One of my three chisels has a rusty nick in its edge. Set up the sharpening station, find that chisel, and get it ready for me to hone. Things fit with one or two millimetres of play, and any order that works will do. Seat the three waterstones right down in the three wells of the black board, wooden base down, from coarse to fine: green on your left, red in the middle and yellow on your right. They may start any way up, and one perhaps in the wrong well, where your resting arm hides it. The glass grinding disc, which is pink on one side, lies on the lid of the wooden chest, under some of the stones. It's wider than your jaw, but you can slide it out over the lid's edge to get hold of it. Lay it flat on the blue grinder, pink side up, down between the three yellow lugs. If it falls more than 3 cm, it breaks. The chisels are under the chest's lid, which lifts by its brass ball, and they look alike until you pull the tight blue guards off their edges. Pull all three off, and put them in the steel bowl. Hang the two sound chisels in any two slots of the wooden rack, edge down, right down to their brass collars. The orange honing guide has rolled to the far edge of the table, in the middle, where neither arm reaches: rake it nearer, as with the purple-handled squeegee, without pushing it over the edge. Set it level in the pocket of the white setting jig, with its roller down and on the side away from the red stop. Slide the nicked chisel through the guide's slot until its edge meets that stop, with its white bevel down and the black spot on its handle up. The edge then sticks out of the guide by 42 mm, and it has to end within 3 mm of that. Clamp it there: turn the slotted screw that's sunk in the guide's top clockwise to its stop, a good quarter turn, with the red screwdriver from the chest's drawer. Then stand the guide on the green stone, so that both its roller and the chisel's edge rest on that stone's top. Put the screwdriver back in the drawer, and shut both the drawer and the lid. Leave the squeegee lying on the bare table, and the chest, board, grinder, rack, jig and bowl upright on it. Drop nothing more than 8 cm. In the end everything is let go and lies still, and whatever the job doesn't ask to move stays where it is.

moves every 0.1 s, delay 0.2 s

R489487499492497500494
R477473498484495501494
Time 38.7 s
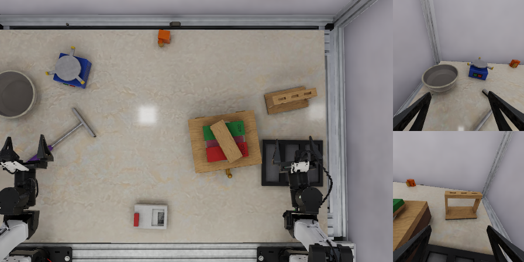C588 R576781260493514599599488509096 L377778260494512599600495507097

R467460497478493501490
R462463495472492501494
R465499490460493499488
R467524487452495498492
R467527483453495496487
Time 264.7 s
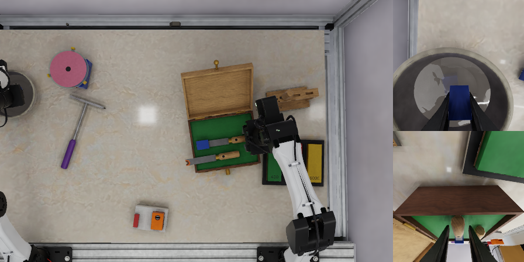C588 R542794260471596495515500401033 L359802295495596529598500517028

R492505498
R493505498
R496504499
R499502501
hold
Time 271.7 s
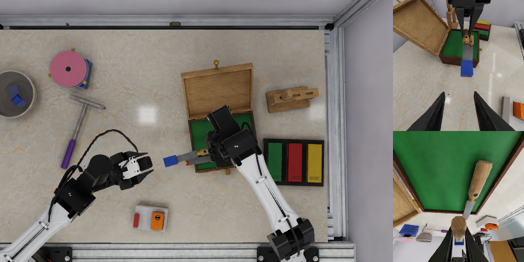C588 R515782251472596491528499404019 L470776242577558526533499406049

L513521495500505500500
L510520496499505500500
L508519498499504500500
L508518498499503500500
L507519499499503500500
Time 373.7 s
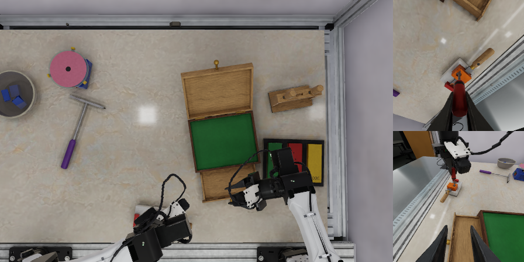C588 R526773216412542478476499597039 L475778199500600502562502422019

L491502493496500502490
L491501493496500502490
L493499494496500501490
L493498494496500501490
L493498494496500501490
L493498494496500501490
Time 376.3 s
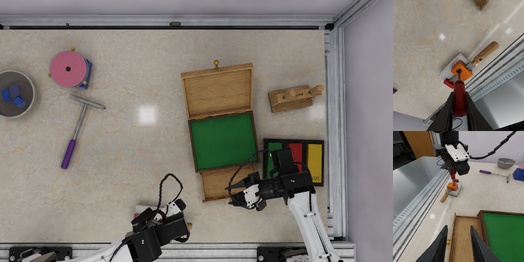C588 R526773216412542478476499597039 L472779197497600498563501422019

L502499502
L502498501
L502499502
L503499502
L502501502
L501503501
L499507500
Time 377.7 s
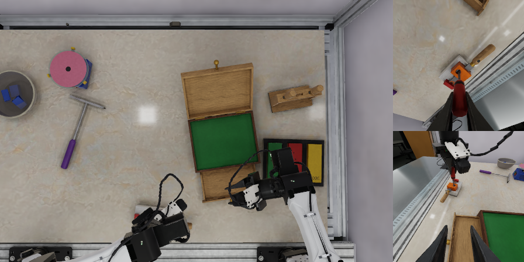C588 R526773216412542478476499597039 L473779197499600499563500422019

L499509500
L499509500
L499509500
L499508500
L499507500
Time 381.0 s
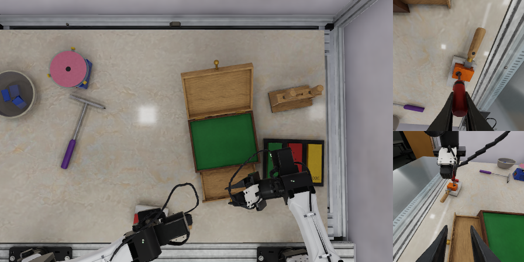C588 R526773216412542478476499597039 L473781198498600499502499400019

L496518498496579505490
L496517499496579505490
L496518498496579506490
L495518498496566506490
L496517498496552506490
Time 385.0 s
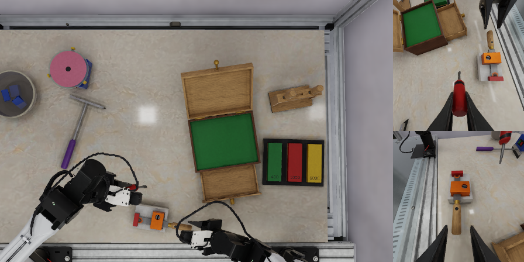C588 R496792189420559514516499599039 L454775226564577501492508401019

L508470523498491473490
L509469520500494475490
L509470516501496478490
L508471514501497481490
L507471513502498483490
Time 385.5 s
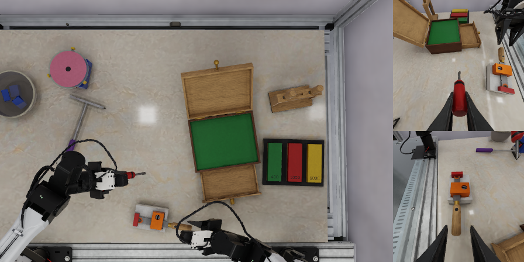C588 R496792189420559514516499599039 L451775233578561509510501401019

L506472512502498484490
L504475511502498484490
L504476510502499485490
L505476507502500487490
L507474505503502490490
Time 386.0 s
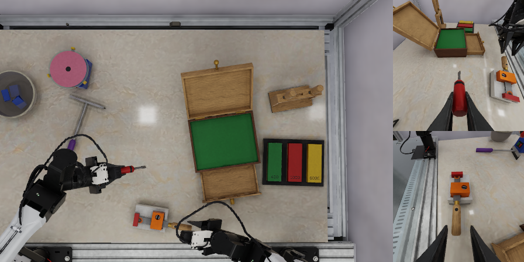C588 R496792189420559514516499599039 L450774237584553513516498401019

L508476503503502491490
L507478502503503492490
L507478502503502493490
L507479501503503493490
L505481502503502494490
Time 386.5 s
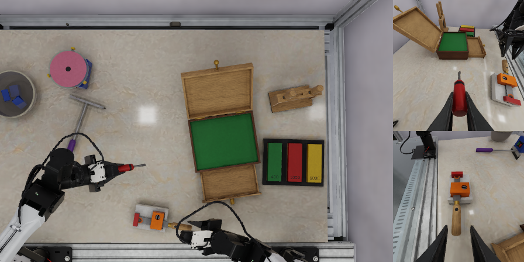C588 R496792189420559514516499599039 L451773238586550513517497401019

L504483502503502495490
L503487503503501497490
L502491504
L501495503
L501498502
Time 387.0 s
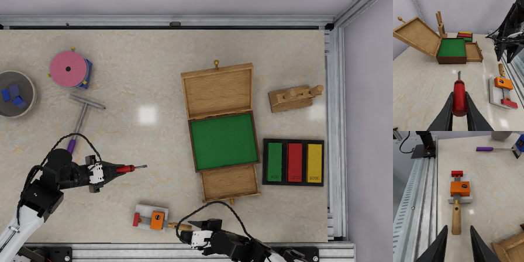C588 R496792189421559513516499599039 L452769238589545512515498401019

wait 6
L499502500
L499502500
L499502500
L499502500
hold
hold
hold
R494507500
R489513500
R485517500
R486511500
R485502501502501504500
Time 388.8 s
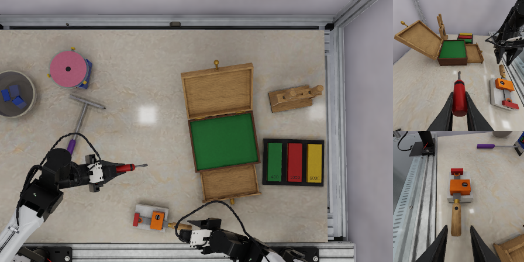C588 R495797189423562512516500599039 L452768238589545513515499401019

R485498503503502505500
R485500502502502504500
R486501503501502503500
R487499504501502504500
R485497505501502504500
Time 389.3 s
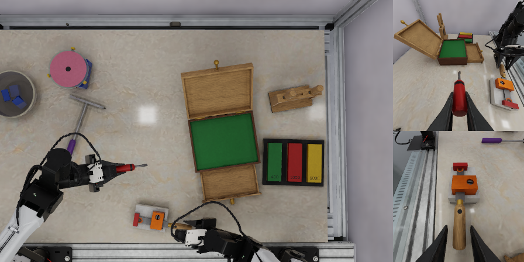C588 R493801188423562511514500599039 L452768238588545513515499401019

R483496505501502505500
R484494505501502504500
R486492504501503505500
R488490504501503505500
R489491503501503504500
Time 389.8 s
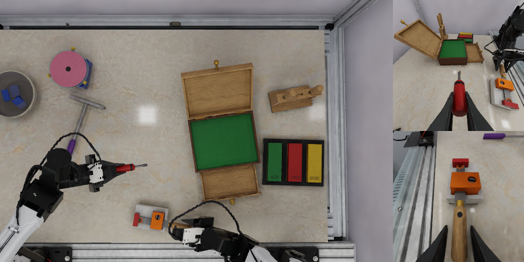C588 R491803188423562511514500599039 L452768238588545513515499401019

R491492503501502503500
R491493503501502503500
R493493503501502503500
R495496503
R498498501
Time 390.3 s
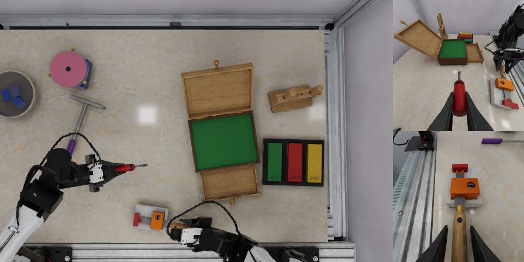C588 R489801189421560512515499599039 L452768238588545513515499401019

hold
hold
hold
hold
R500500500500499500461
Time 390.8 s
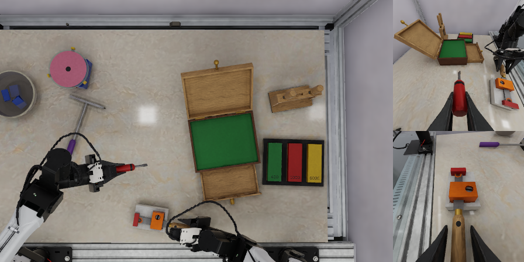C588 R488801189421559514516499599039 L452768238588545513515499401019

R500500500500499500461
R500500500500499500477
R500500500500500500481
R500500500500500500481
R500500501500500500481
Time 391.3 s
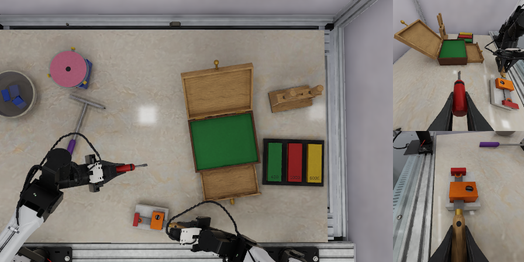C588 R488801189421559514516499599020 L452768238588545513515499401019

R499497501500500501490
R497493502501500502490
R496487502501500503490
R495481503502500504490
R495474503502500504490
R495467503502500505490
R494458503502500505490
R493451504503500506490
R493447504503501506490
R494447503503501506490
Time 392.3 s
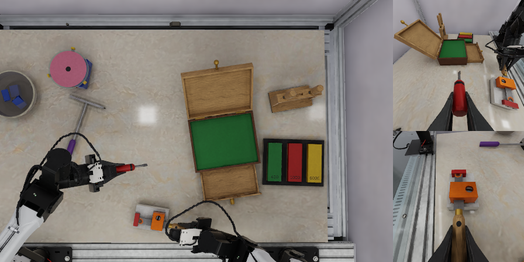C588 R489796189422561513516500599020 L452768238588545513515499401019

R496450502502500504490
R498452501501500503490
R512446506499507501490
R526438513498515499490
R539435518497522498490
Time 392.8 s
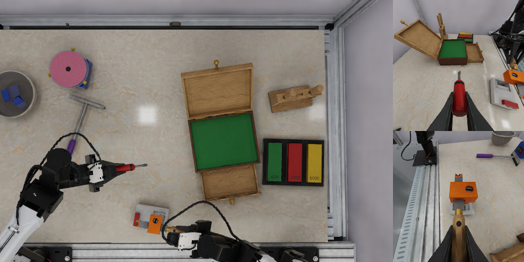C588 R488782189422562513517500599020 L452768238588545513515499401019

R545437522496526498490
R549455524495527496490
R551472525493528493490
R541486519494522494490
R540488518495523495490
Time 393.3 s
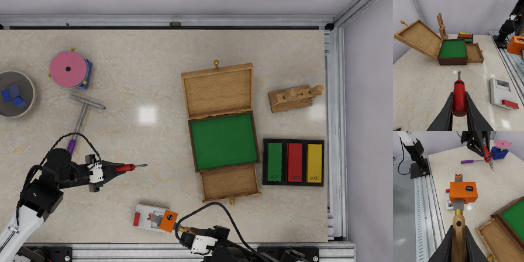C588 R502762195430565529540503592020 L452768238588545513515499401019

R541485519496524497490
R532481517498520500490
R534477521499522501490
R537478521499523501490
R530481518500519501490
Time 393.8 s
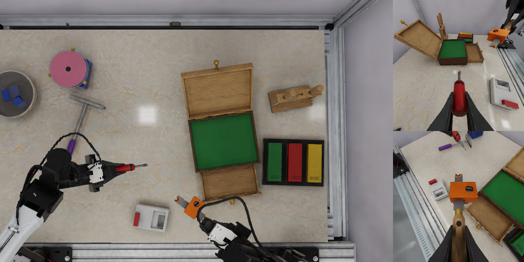C588 R515762200445575537560505580020 L452768238588545513515499401019

R535483519500521500490
R538484519499522499490
R531485517500519500490
R536486519500522499490
R538489518500522499490
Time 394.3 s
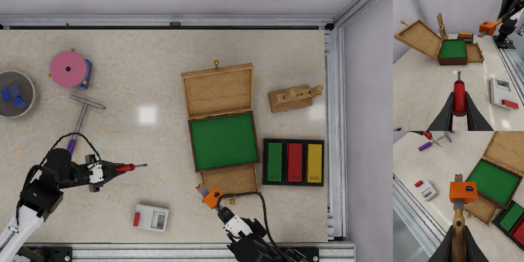C588 R528760205458580544577505563020 L452768238588545513515499401019

R532490515500518500490
R537491518500521499490
R539492517500521498490
R531491515501518499490
R535497516501520498490
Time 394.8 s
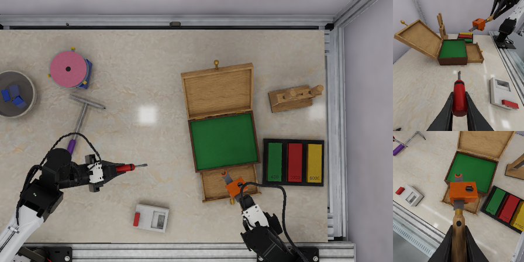C588 R539760210472584547589505545020 L452768238588545513515499401019

R536503516500520498490
R531503514501517498490
R534511515500519497490
R533521512499517497490
R533526513498517497490
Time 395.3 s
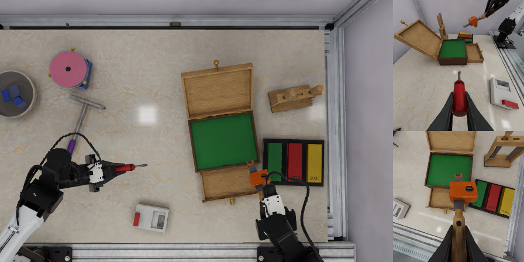C588 R551761216485585550597503524020 L452768238588545513515499401019

R533526515499518497490
R524521516502514498490
R519518517503511499490
R517515516504510499490
R513509514505508499490
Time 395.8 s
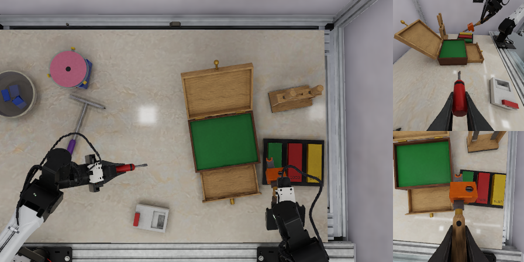C588 R562773217498590544600500506020 L452768238588545513515499401019

R508507512505505499490
R506507510505504499490
R506508509505504499490
R506508508504504499490
R506507508504504499490
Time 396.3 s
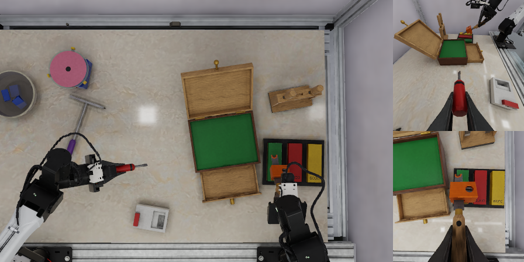C588 R564777219500590544600499502020 L452768238588545513515499401019

R506506508505504499490
R506507508505504499490
R506505508505504499490
R506500508505504499490
R506497508505504499490
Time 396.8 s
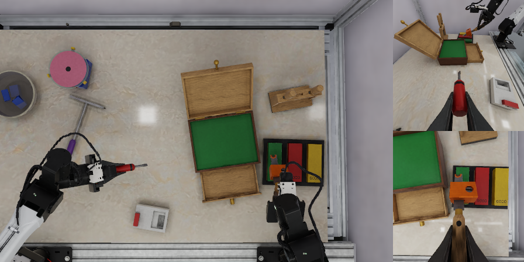C588 R564782219500590544600499502020 L452768238588545513515499401019

R506496508505504499490
R506497507505504499490
R506497507505504499490
R506497506504503499490
R505497504503502499490
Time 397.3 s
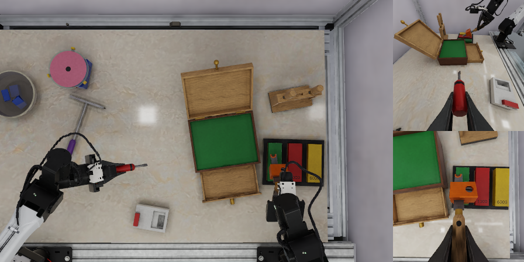C588 R565781220500589545600499500020 L452768238588545513515499401019

R503498502
R501499501
hold
hold
hold
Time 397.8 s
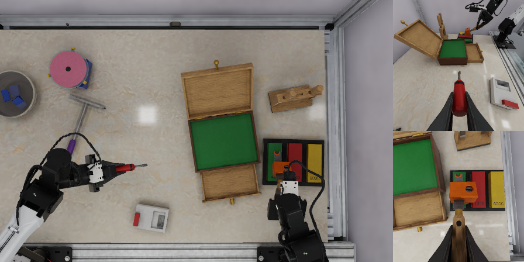C588 R566781221502588548600499498020 L452768238588545513515499401019

R499505500 L515503497
R499509501498500499490 L529507493
R499512502 L542510491
R498509502 L536511493
R498509503 L535515496498497501490
R498509502 L536514499498496500490
R499511502499500500490 L544514497499496500490
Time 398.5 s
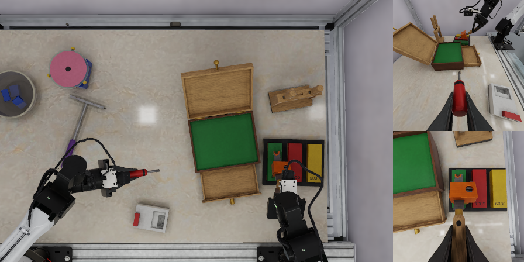C588 R566784221503588547600498498020 L463769234589545511512500401019

R499509501 L537511497
R498508502 L538507500500496499490
R498507502 L540501503502496498490
R498508501 L549501501502496497490
R498507500 L541501499502497498490
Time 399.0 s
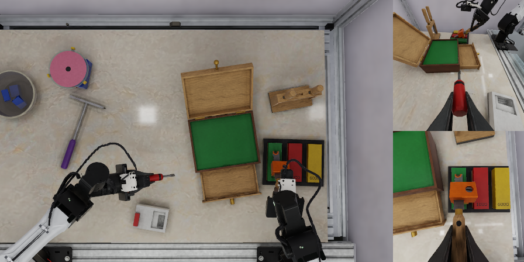C588 R566787222503588547600498498020 L474775231588547511513498401019

R498506500 L540502499501497498490
R498505501 L540501501502496498490
R498506500 L549502500502496497490
R499506500 L541503497501497498490
R499505500 L540504497501497498490
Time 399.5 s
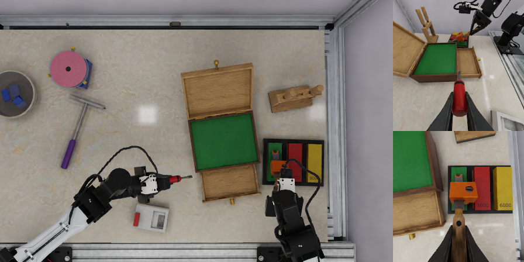C588 R566788222503588547600498498020 L489778228588547511513499401019

R499505500 L541503499501496498490
R498505500 L549503498501496497490
R498504500 L541502496501497497490
R499504499 L540504495501497498490
R499504500 L541504496501497498490
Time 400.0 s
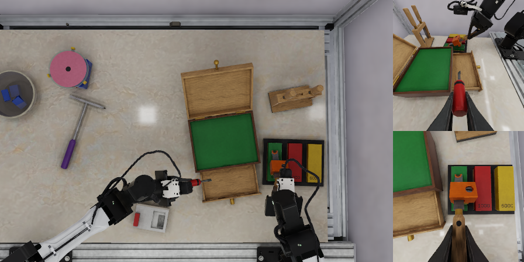C588 R566790222503588547600498498020 L503781225588547510512499401019

R499505499 L550504496501497497490
R499504499 L540505494500497498490
R499504499 L535509493500497499490
R499504499 L531508496500497499490
R499504499 L534507497500497498490
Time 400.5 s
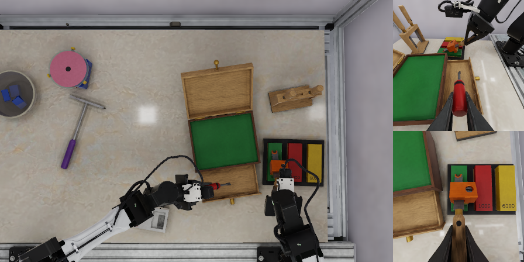C588 R566790222503588547600498498020 L516784223588546511512499401019

R499504499 L532509495500497499490
R499504499 L524509494
R499504498 L517510496
R499504498 L511511498
R499504497 L509513499
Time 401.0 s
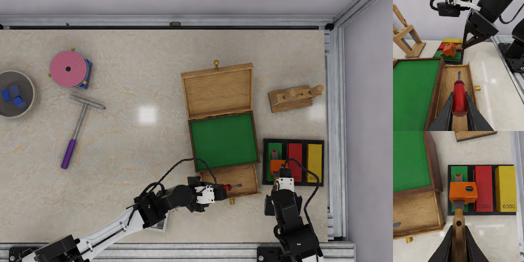C588 R566790222503588548600498498020 L524786222589545512513500401019

R500504497 L509514499
R500504496 L510513499
R501504496 L510510499
R501505496 L511509499500498497490
R501505496 L510505498501498497490
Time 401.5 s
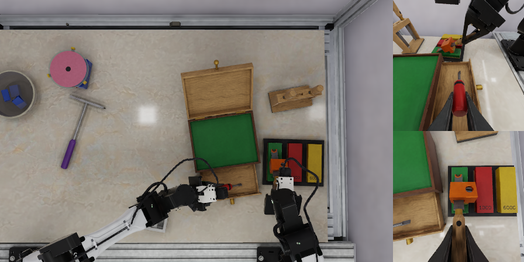C588 R566790223503588548600498498020 L524791222587547512514499401019

R500504496 L510502498501498497490
R500504495 L509500498501498497490
R501504495 L509500497
R501504495 L509501497
R501504495 L508501497
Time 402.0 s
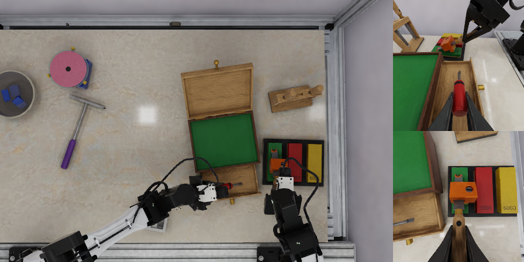C588 R566791223503588548600498498020 L525792222588547513515499401019

R500504495 L507502497
R501504496 L506500499
R501504496 L504497501
R501503496 L502495503
R500503496 L501495502
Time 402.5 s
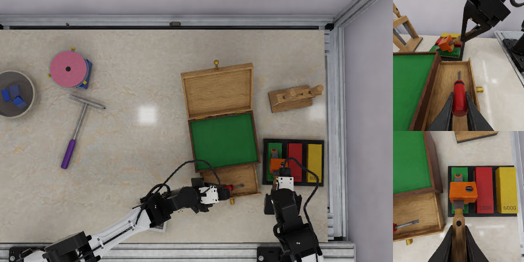C588 R566791223503588548600498498020 L527794221588546514516499401019

R500503496 L500498501
R501503496
R501502496
R501502496
R500502497
